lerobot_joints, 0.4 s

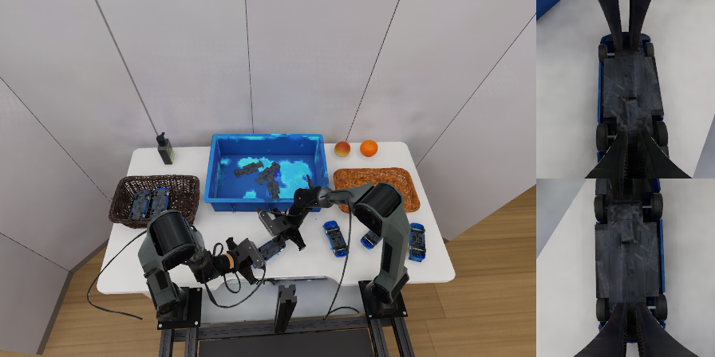R joints 41 111 -56 34 40 -105, 185 -22 51, -23 35 -91, 85 53 -1, 6. L joints -63 104 -7 -2 -48 -1, 134 60 50, 36 -63 -69, -87 -50 0, 6. Camera -192 35 1018, 55 -2 -84, -4 -100 0
{"right_j1.pos": 41.0, "right_j2.pos": 111.2, "right_j3.pos": -55.5, "right_j4.pos": 34.3, "right_j5.pos": 39.9, "right_j6.pos": -105.2, "right_grip.pos": 6, "left_j1.pos": -62.6, "left_j2.pos": 104.1, "left_j3.pos": -7.1, "left_j4.pos": -1.9, "left_j5.pos": -47.6, "left_j6.pos": -1.0, "left_grip.pos": 6}

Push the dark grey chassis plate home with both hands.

{"right_j1.pos": 41.1, "right_j2.pos": 108.6, "right_j3.pos": -56.5, "right_j4.pos": 31.7, "right_j5.pos": 42.5, "right_j6.pos": -101.1, "right_grip.pos": 46, "left_j1.pos": -62.3, "left_j2.pos": 93.4, "left_j3.pos": -9.2, "left_j4.pos": -2.1, "left_j5.pos": -34.0, "left_j6.pos": -0.3, "left_grip.pos": 7}
